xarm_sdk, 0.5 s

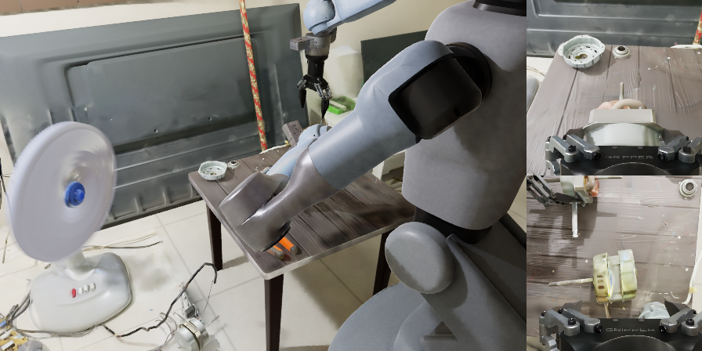R 587 -216 611, -4 6 -100, 99 -16 -5, 102. L 538 10 477, 68 -10 -72, -15 -99 0, 95. Camera -285 779 1196, 63 -57 -53, -67 -74 0
right.set_servo_cartesian([587.0, -216.4, 610.8, -177.3, -2.9, 80.9])
right.set_gripper_position(839)
left.set_servo_cartesian([538.2, 10.3, 477.4, -179.7, -43.8, -9.0])
left.set_gripper_position(782)

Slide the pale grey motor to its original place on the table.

right.set_servo_cartesian([580.6, -220.8, 603.6, -176.4, -2.2, 81.0])
right.set_gripper_position(850)
left.set_servo_cartesian([598.0, -0.3, 471.7, -180.3, -45.3, -8.1])
left.set_gripper_position(443)
